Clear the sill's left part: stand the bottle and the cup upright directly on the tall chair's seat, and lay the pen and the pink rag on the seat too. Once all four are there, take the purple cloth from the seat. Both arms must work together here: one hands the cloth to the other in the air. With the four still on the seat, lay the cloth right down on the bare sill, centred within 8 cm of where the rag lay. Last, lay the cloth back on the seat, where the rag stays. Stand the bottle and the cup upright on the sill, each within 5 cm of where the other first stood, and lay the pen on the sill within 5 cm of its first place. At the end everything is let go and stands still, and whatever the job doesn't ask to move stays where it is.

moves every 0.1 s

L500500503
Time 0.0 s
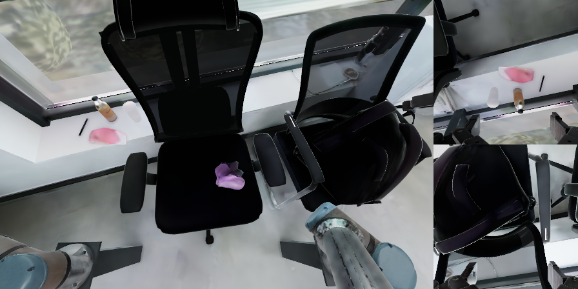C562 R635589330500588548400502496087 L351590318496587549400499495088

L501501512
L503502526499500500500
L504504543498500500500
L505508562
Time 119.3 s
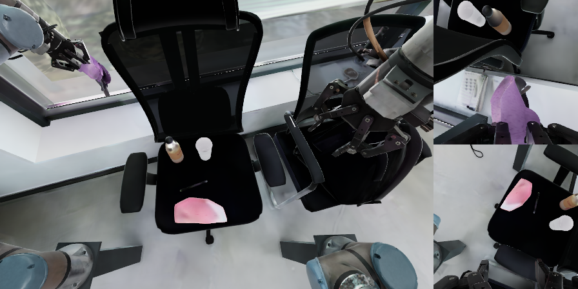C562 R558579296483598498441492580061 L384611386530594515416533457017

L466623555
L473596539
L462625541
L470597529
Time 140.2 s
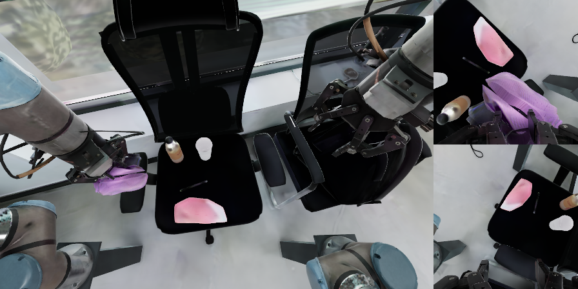C562 R558579296483598498441492580061 L435613290499600500439500421036

L592532536
L601544538
L610558540
L589550532
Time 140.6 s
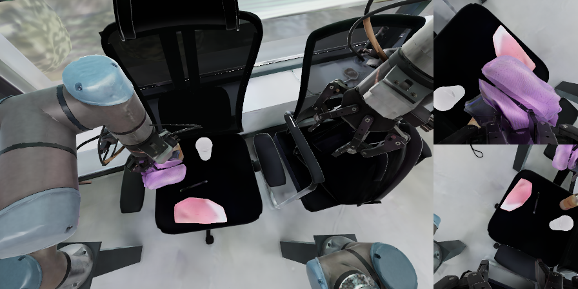C562 R558579296483598498441492580061 L459622300499600500439500421036

L600566534
L606582535
L585569527
L591585528
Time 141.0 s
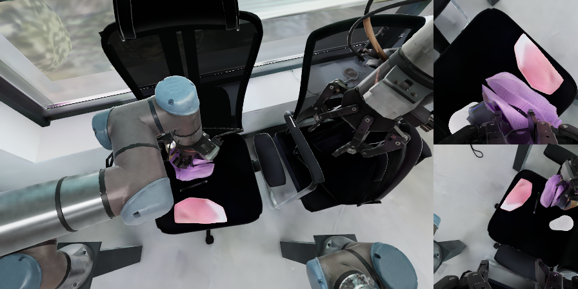C562 R558579296483598498441492580061 L486641310499600500439500421036

L591598527
L572581521
L573593520
L569600518
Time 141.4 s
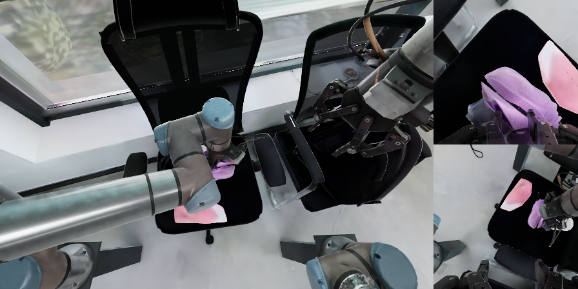C562 R558579296483598498441492580061 L503659315499600500439500421036

L567607516
L560605513
L549593509
L535571506
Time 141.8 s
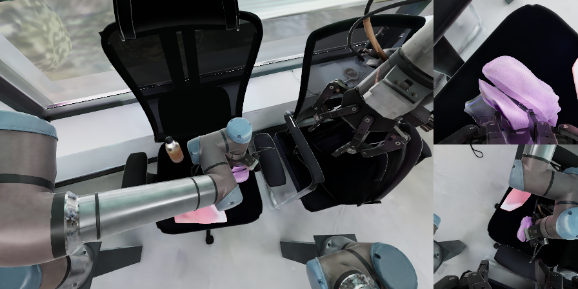C562 R558579296483598498441492580061 L519686319499600500439500421036

L522547503
L513528501
L507514499
L504507499
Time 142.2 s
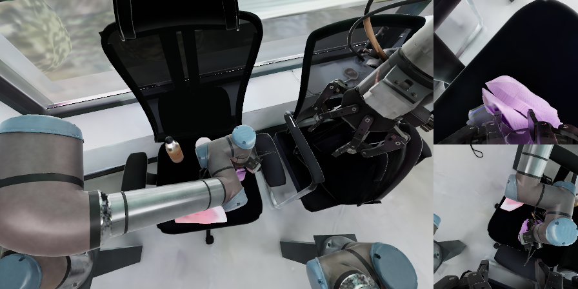C562 R558579296483598498441492580061 L523695320499600500439500421036

L502503498
L501502498
L501501499
hold
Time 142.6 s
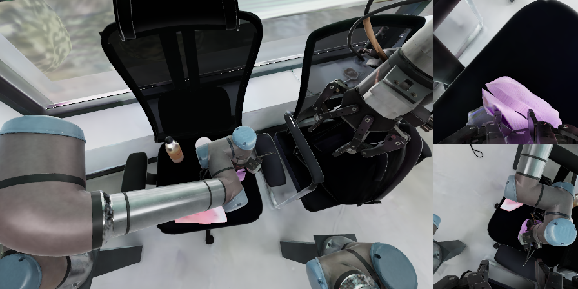C562 R558579296483598498441492580061 L524695320500600500439500421036

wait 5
L500500499500502500490
L499502498500507500490
L499504496500514500490
L499507494500523500490
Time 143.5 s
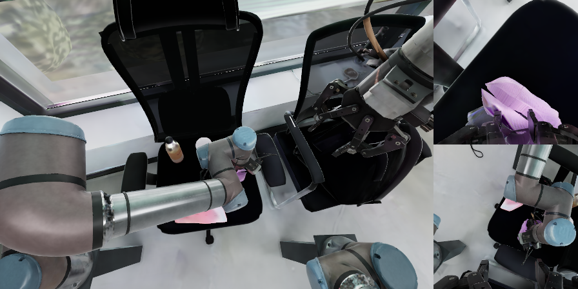C562 R558579296483598498441492580061 L524696320499600500437500423036

L499510492500531500490
L499512491500537500490
L498514490500541500490
L498515489500543500490
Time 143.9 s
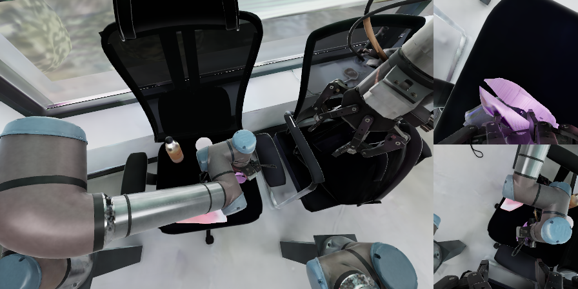C562 R558579296483598498441492580061 L524698318500600500416500446036

L498514489500543500490
L498513490500540500490
L498512491500534500490
L498510493500526500490
